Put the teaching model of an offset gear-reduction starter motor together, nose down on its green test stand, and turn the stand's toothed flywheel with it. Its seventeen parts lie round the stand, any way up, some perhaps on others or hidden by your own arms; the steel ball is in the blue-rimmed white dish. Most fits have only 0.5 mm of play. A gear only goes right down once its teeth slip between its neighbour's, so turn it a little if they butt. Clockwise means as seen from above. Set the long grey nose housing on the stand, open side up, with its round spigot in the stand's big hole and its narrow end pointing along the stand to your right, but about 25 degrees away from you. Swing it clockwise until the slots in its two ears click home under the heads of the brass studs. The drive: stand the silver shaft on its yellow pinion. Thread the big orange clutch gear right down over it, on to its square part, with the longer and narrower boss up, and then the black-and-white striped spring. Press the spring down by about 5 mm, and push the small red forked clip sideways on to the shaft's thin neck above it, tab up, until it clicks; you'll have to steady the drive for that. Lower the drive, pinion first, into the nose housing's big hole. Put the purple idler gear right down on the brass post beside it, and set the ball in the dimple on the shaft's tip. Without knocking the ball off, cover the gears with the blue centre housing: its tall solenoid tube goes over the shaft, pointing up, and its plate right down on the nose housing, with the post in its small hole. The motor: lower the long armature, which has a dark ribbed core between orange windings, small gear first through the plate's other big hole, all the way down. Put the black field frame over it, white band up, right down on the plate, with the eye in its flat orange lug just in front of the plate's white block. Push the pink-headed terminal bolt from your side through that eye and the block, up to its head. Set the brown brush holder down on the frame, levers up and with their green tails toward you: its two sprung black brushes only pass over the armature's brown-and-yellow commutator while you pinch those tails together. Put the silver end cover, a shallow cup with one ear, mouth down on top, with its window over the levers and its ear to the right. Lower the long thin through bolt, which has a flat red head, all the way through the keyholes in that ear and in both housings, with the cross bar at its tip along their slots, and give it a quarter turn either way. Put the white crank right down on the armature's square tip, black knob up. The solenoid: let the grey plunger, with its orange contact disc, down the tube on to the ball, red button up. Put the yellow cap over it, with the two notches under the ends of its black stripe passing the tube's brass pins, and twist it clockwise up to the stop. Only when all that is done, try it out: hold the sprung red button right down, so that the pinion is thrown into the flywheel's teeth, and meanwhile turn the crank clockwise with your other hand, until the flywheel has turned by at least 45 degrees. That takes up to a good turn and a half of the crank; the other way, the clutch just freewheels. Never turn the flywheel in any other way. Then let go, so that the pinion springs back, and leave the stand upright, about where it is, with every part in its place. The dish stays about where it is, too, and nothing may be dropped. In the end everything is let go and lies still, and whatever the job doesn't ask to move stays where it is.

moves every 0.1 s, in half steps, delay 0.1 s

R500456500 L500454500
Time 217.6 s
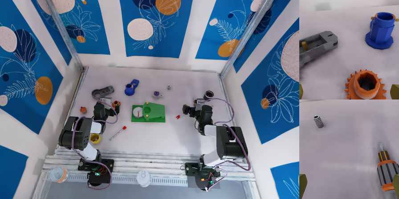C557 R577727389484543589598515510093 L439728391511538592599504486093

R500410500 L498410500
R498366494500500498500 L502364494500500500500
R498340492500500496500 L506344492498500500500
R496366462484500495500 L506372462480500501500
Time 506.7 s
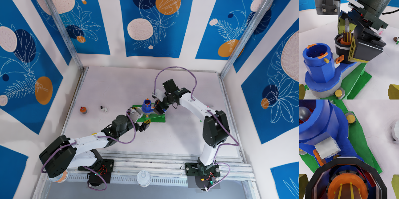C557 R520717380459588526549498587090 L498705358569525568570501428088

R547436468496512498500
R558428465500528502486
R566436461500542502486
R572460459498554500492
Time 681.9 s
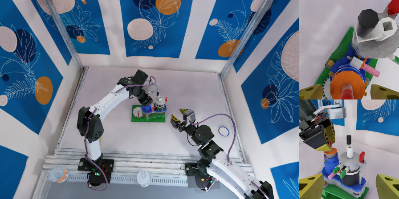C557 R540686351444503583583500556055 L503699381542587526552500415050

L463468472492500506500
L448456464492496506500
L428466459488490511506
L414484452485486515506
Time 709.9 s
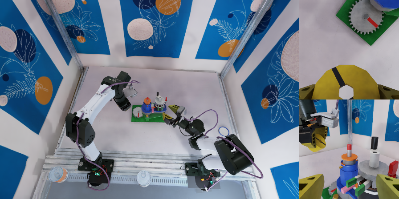C557 R528695360422487561562502579055 L466701373505598519565511425057

R504470490510494506500 L572408537540486460490
R506470494510498506500 L574398541544486458490
R508470496510498506500 L574392541544486456490
R508470496510500506500 L570398539542488458490
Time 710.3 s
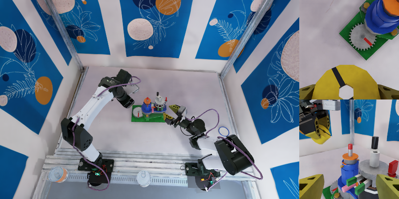C557 R528695359421487559560502580055 L472692374515594532570513430057

R508472498510500506500 L570402537542490460490
R506476498508500504500 L567408531540492460490
R504486500 L569410529540492460490
R502492500 L567410529540492460490
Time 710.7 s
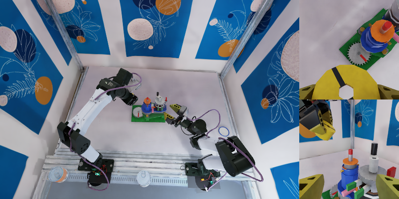C557 R529692359421484558559500581055 L479684375524587543574512434057

L572420535546488456490
L576432541550484452490
L580448542554480447490
L584450550557478443490
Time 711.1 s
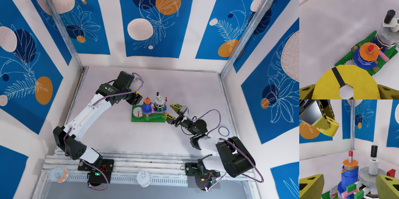C557 R529691359421483558559500581055 L487680376534576556578510438057

L584448552561478439490
L580440552561478437490
L564426549555480443490
L552422542550484450490
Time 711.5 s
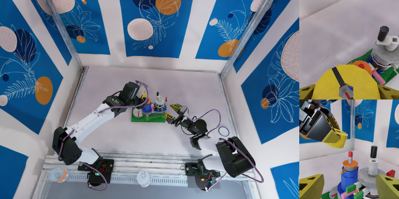C557 R529691359421483558559500581055 L495686378539563567582509444057

L542422534544486454490
L535434526536490460490
L533440521532492464490
L531440517529492467490
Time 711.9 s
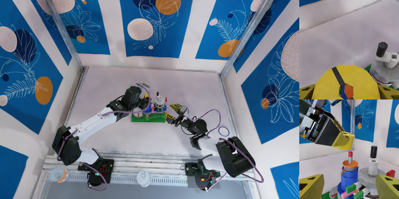C557 R529691359421483558559500581055 L498686381541551575586507449057

L531446515527494469490
L529450513527494469490
L529456513525494471490
L527452513523494471490
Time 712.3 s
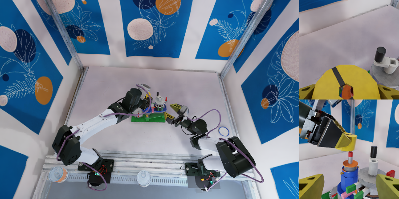C557 R529691359421483558559500581055 L500687381542547578586506450057

L525446513521496473490
L521444513521496475490
L521450511519496477490
L519452511517496477490
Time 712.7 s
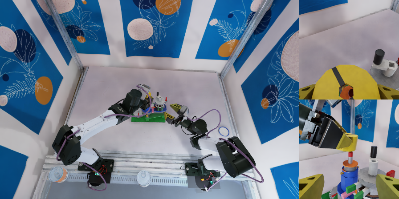C557 R529691359421483558559500581055 L501687381542545579587505450057

L518454509517496477490
L518456509515498479490
L514458509513498481490
L510462510513498485490
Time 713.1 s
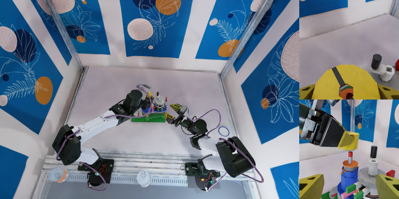C557 R529691359421483558559500581055 L502685381543541580587503452057

L508470508512500489490
L506478506508500492490
L504488502
L502496500
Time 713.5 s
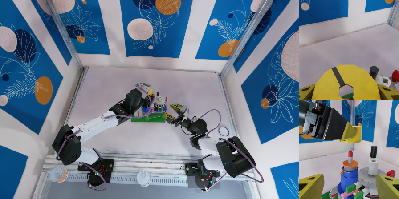C557 R529691359421483558559500581055 L503681383545535583588500452057

hold
hold
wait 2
L500522500
L500540500
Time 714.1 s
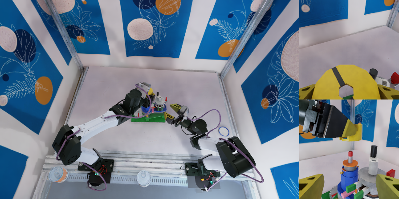C557 R529691359421483558559500581055 L503681383545534583588500452057

L500548502
L502542504
L506534506
L506534508
